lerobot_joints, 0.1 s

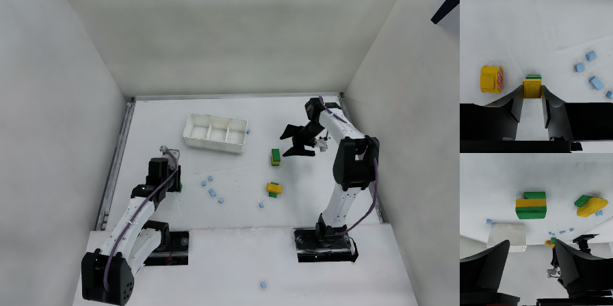R joints 3 109 87 -68 -21 94, 357 -196 118, -1 36 -93, -100 2 2, 81. L joints -10 48 25 -26 -2 -1, 227 270 79, 66 -8 -74, -13 -99 -1, 31. Camera -172 40 961, 51 0 -86, -2 -100 -1
{"right_j1.pos": 2.6, "right_j2.pos": 109.2, "right_j3.pos": 87.3, "right_j4.pos": -67.5, "right_j5.pos": -20.8, "right_j6.pos": 93.5, "right_grip.pos": 86, "left_j1.pos": -10.0, "left_j2.pos": 48.2, "left_j3.pos": 25.5, "left_j4.pos": -25.5, "left_j5.pos": -2.0, "left_j6.pos": -1.3, "left_grip.pos": 33}

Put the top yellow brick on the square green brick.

{"right_j1.pos": 2.6, "right_j2.pos": 109.2, "right_j3.pos": 87.3, "right_j4.pos": -67.5, "right_j5.pos": -20.8, "right_j6.pos": 93.6, "right_grip.pos": 86, "left_j1.pos": -10.2, "left_j2.pos": 48.2, "left_j3.pos": 25.1, "left_j4.pos": -25.1, "left_j5.pos": -1.7, "left_j6.pos": -1.2, "left_grip.pos": 0}
